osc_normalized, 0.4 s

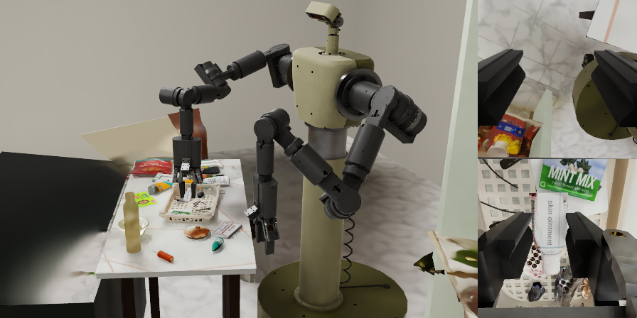R 494 -74 69, 1 1 -100, 90 -43 1, 26. L 407 407 98, -3 -3 -100, -1 -100 4, 53. Camera 952 1674 853, -33 -88 -34, -94 35 0

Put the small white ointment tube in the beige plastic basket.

[0.144, -0.121, -0.235, -0.018, 0.017, 0.028, 0.36, 0.000, 0.000, 0.000, 0.000, 0.000, 0.000, -0.40]
